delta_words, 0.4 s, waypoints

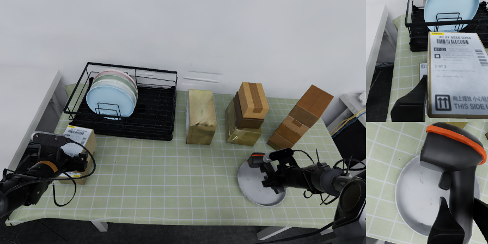R 389 688 313, -5 92 39, 95 -7 31, 39. L -277 620 333, 5 65 75, 99 5 -10, 80. Camera 765, 8 79 61, 99 -11 0

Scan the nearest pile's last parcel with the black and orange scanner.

R right 3 down 31 near 8 tipnear 4 cw 1 tipleft 5 close 39 L left 24 down 11 away 1 tipaway 4 ccw 4 tipright 3 close 40
